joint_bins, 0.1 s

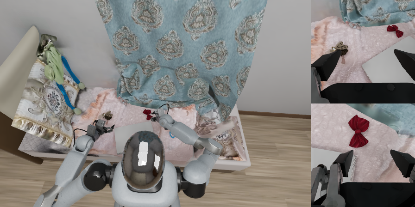R joints -18 60 -39 89 78 -41 36, 570 -20 105, 53 26 -81, 44 -90 0, 72. L joints 102 -41 -53 -126 -46 33 5, 419 333 236, 78 -22 -59, -28 -96 0, 98. Camera -117 -31 1390, 54 1 -84, 6 -100 3

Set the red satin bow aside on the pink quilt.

132 135 125 119 129 128 126 186 128 128 128 128 128 128 128 255
